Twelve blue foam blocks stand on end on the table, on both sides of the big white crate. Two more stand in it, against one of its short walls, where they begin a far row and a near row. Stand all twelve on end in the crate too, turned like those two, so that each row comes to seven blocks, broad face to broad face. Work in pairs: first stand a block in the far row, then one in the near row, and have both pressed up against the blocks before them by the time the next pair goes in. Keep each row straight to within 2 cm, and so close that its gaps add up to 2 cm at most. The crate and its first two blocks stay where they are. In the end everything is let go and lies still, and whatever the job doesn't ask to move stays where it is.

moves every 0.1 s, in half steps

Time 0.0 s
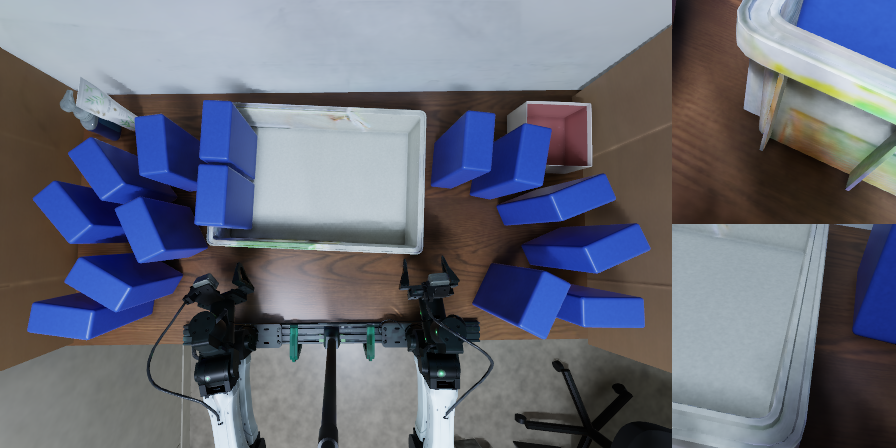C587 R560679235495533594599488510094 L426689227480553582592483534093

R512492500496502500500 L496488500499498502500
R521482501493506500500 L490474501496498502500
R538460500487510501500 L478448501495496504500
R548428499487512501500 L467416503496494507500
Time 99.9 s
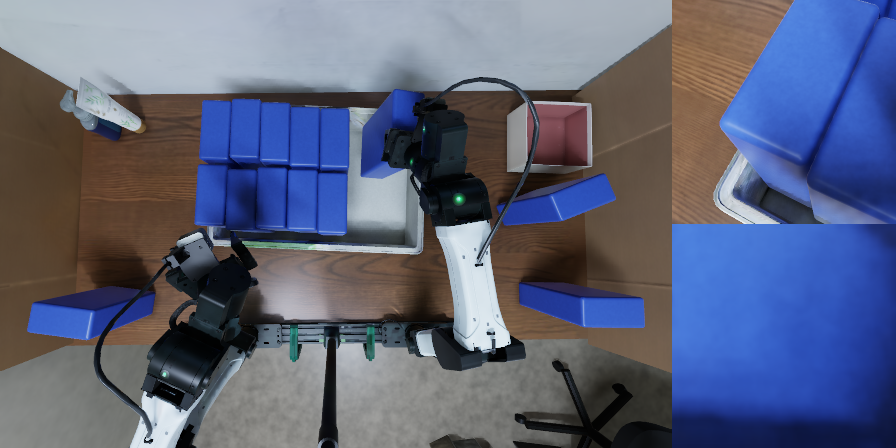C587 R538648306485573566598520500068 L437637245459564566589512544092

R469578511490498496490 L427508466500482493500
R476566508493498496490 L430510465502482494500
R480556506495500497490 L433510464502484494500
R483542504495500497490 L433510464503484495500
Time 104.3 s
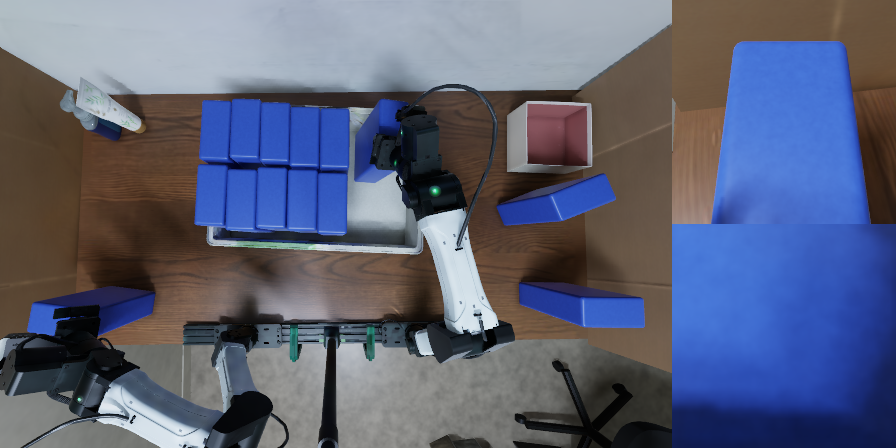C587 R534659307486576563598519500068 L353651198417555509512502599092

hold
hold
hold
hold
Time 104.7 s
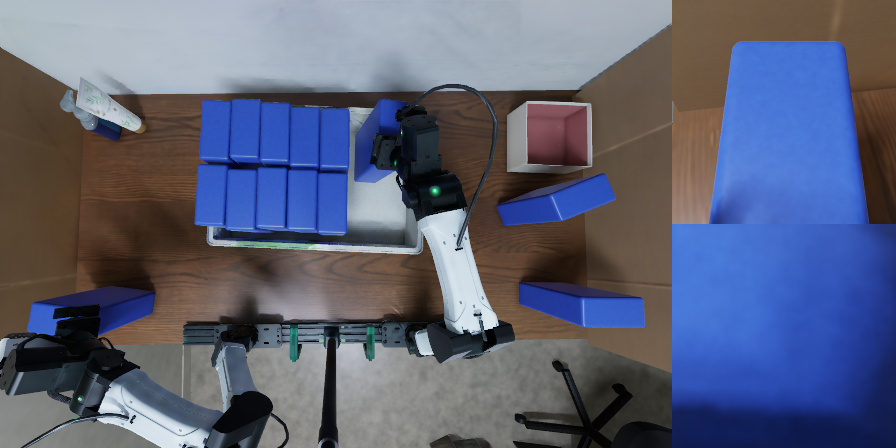C587 R534659307486576563598519500068 L353651198417555509512502599092

hold
R491502504 L493502500
R482504505 L485508502
R470510510 L483532504
R464510512 L485560505499502494500
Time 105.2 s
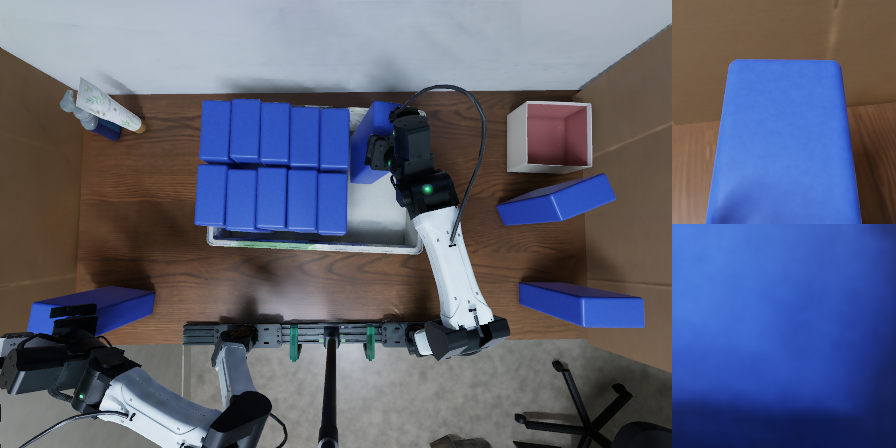C587 R530662307484577561598519501068 L351652199415552510512501599092

R468508513 L492582502497502493500
R475504510504504500490 L496584500497502493500
R485504509504504500490 L499576497497500493500
R485510505 L500568496497500493500
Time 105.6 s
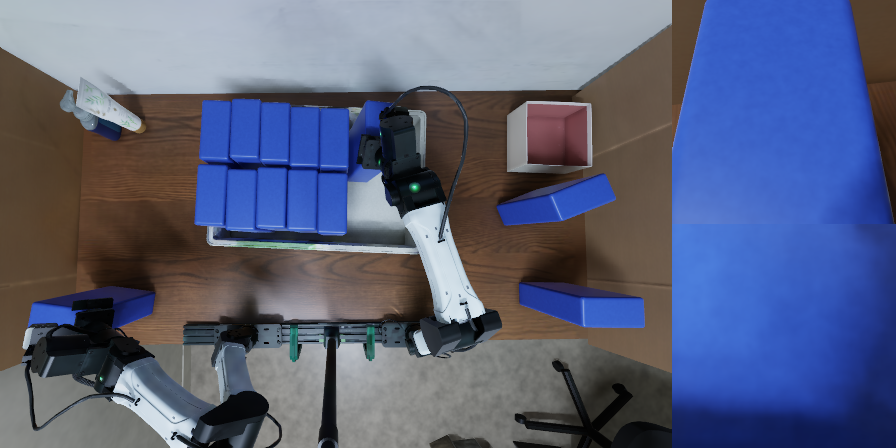C587 R527664309487577563599517500068 L350664199416552511513500599092

R486514503 L499552494496500495500
R488518500 L499542494496500495500
R492518495 L498526496496500495488
R497518493 L498516496496500495488
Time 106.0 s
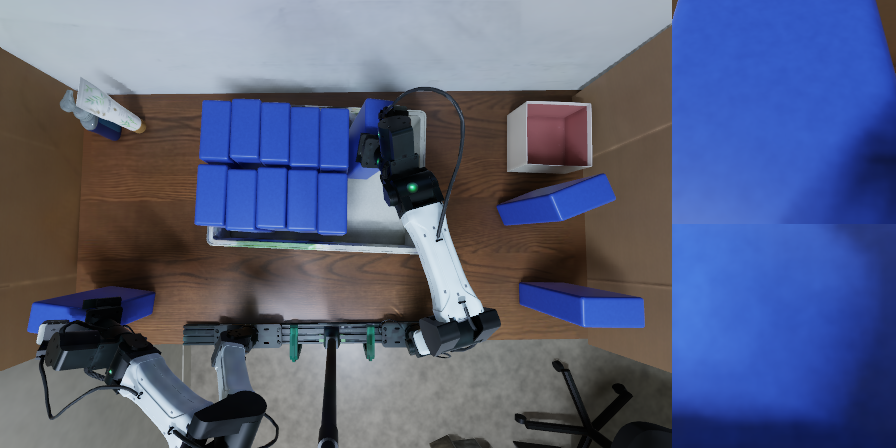C587 R527664310488575564599516500068 L351669199416553511513500599087

R495516492 L498504496498500496469
R495514492497500505490 L498496496498500496475
R495512492497500505490 L498492496498500496486
R495512492497500505490 L497488498497500498488
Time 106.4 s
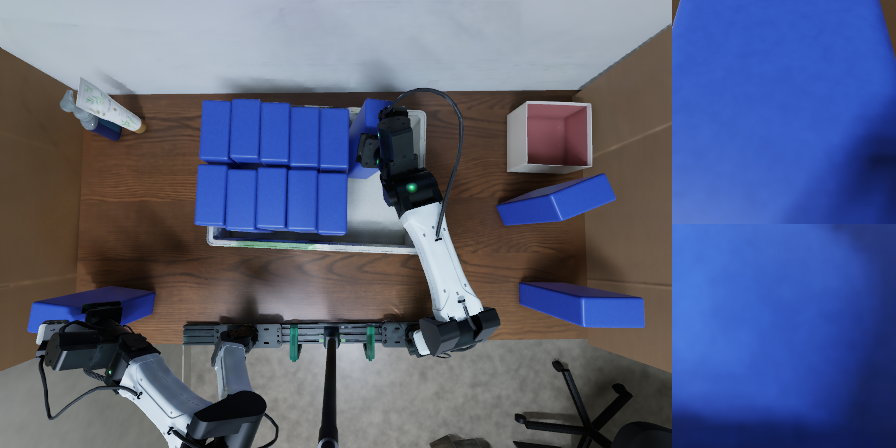C587 R527665310488575565599516500068 L351669199416554511513500599068

R495510490497500505490 L497474498497500498488
R495510490497500505490 L495458497498500499489
R495506490497500505490 L497432501499502502490
R494500491 L500408504501504506490
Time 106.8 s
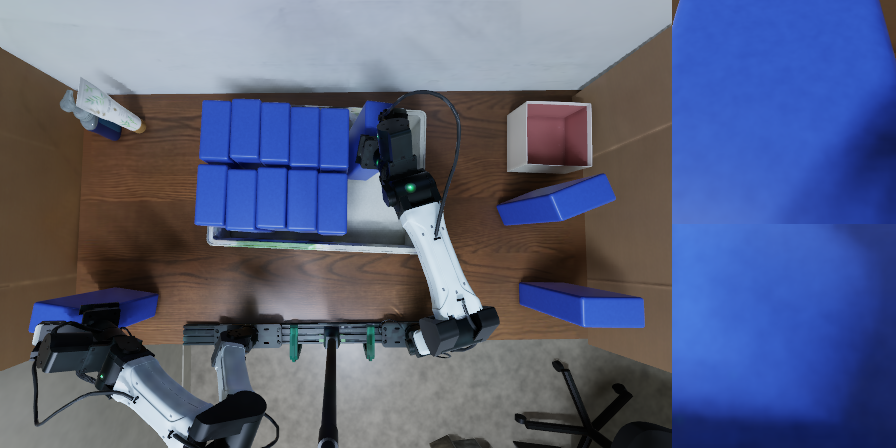C587 R527667310488576564599517499068 L352667199420559510513502599068

R494494494498498503514 L504386509502506511490
R494492494498498503510 L505366518505508518490
R496486495499498502506 L516364524507510519490
R506480499 L524370529507512519490
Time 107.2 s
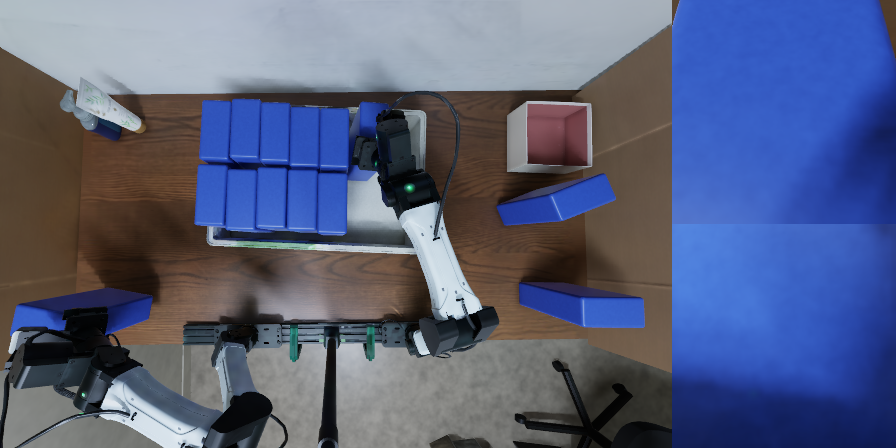C587 R525667308484577562598521500078 L355654200420559513517500599068

R510472504503500495500 L529380533508514517490
R512442507506502494500 L545376541508518517490
R512418510509502494500 L560370547509520515490
R511398516510502495500 L575366554513524517490
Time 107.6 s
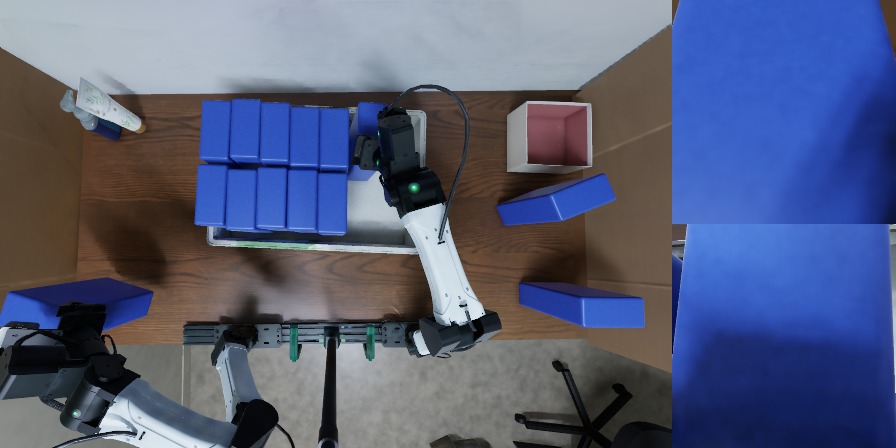C587 R525662307483578560598521500078 L363643206421558522527500596068

R511398516509502494500 L577366551515524517490
R533402511510508492500 L584378546515524517490
R555420506509516489500 L585386545515524514490
R583456500506522487515 L580400539516522512490
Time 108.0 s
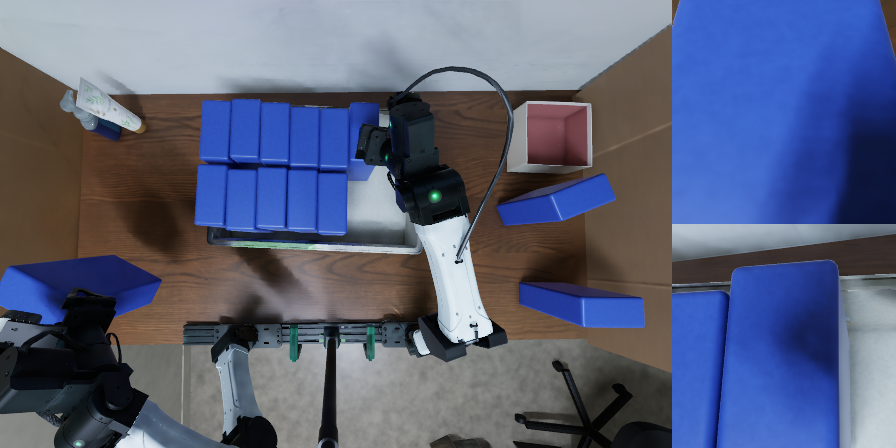C587 R526642305482575564597523500081 L380627218426553542547496588068

R602474500504526486515 L568408531516518512490
R620480493502530485508 L560418524514516511490
R625480482501532484500 L560422521514516509490
R622480476502532482500 L561422520514518509490
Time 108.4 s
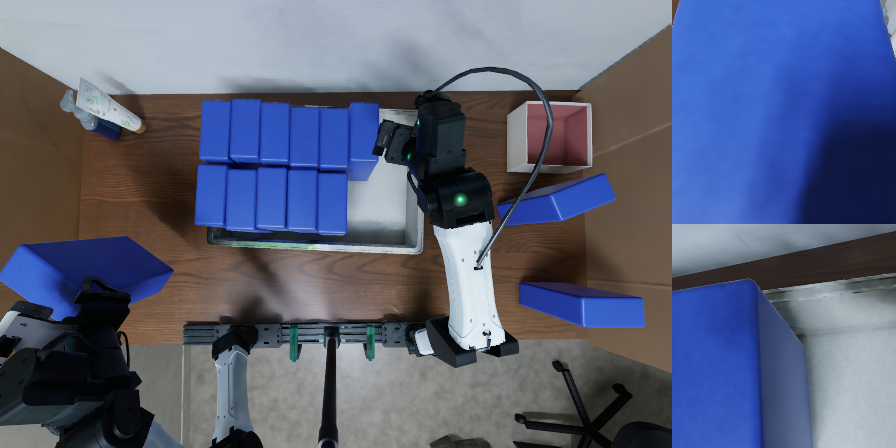C587 R538639304491575566597522489092 L392618224433550555560493580068

R620486474502532482500 L560424521515518507490
R622496476499532483500 L559428523515518507490
R625498475499534483500 L562430522516518505490
R622498476499534483500 L559436523514518504490
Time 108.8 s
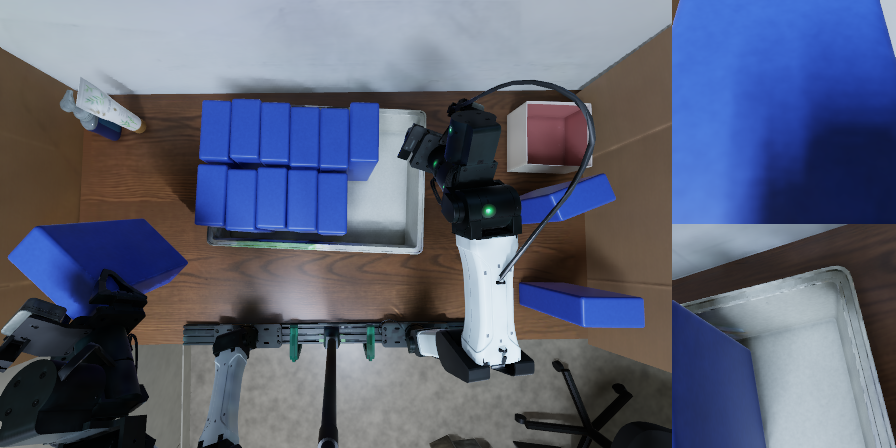C587 R553639300502576565595519476092 L405610230443546568573489568068

R620498474499534483500 L560438521515518502490
R620498472500534481500 L558438520515518502490
R618498471500534481500 L559438519516518501490
R620500467499536483500 L560440517516518501490
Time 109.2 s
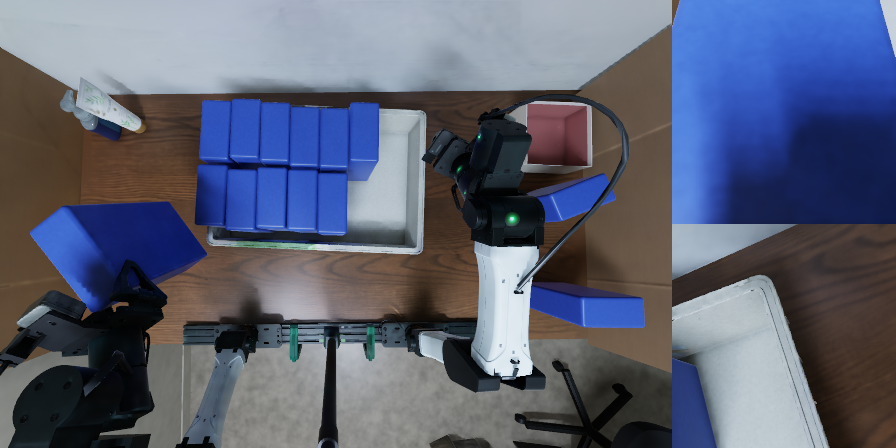C587 R565640297511576564592516464092 L416605234454544578582487556068

R620500467499536483500 L563442516516518501490
R621502466499536483500 L561444515515518498490
R620502464497536482500 L560446514515516498490
R619504462497536482500 L562446514515516498490
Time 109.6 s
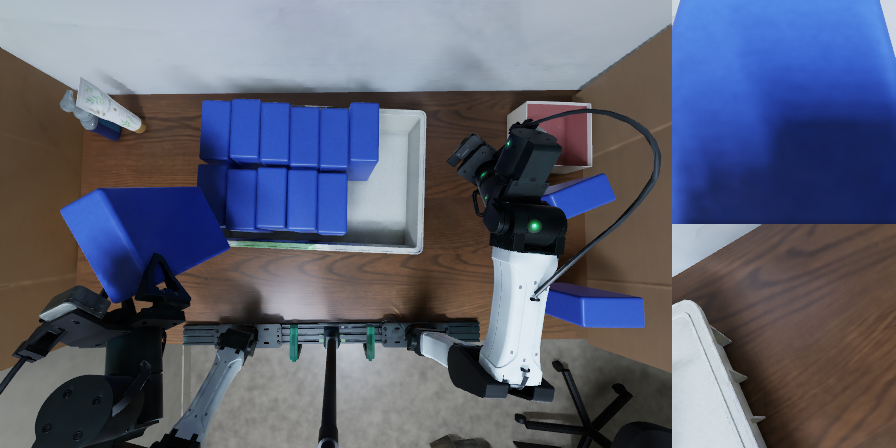C587 R579641293523575562586514451092 L430600239469540586590483540068

R617502461497536482500 L564448512514516497490
R617504458497536482500 L562450511514516497490
R618504456496536481500 L563450509515514495490
R614504454496536481500 L563452509515514495490
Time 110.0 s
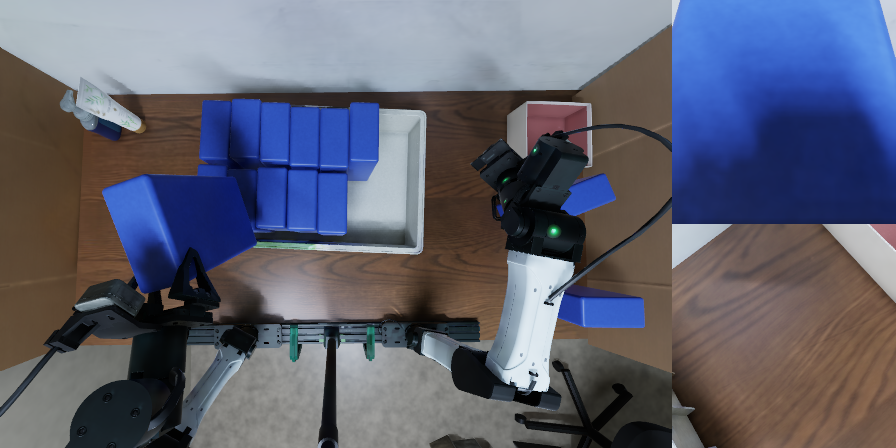C587 R595643288535574557577512437092 L446596242485538591595481524068

R615506452496536481500 L565450510515512495490
R614506451496536481500 L564448507516512494490
R613506449493536481500 L564448507516512494490
R613506449493536481500 L565452506514510492490
